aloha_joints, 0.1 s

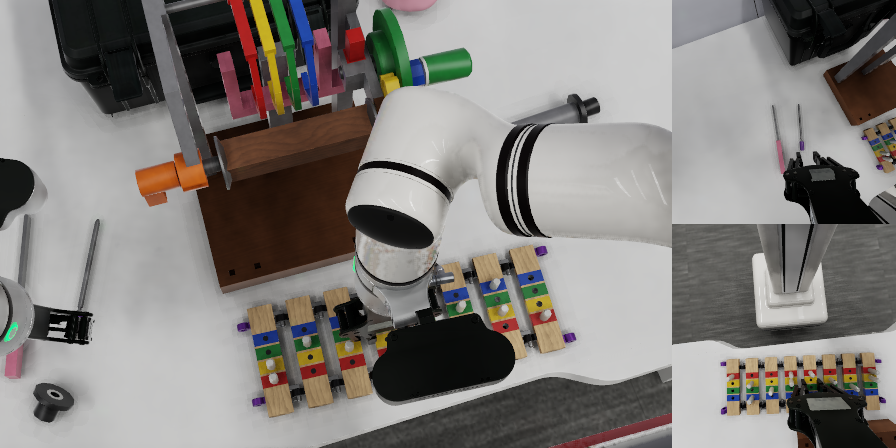R joints 72 126 -155 -31 79 57 238, 280 -25 16, -4 0 -100, 5 100 0, 23. L joints -36 -86 136 74 124 56 163, 348 251 59, 17 -7 -98, -36 -93 0, 28. Camera 110 69 822, 32 -9 -94, -27 -96 0
[-0.628, -1.506, 2.381, 1.290, 2.160, 0.985, 2.842, 0.46, 1.253, 2.200, -2.710, -0.544, 1.372, 0.990, 4.154, 0.37]

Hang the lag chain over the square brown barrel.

[-0.628, -1.506, 2.381, 1.290, 2.160, 0.985, 2.842, 0.47, 1.268, 2.098, -2.720, -0.742, 1.354, 1.045, 4.273, 0.14]
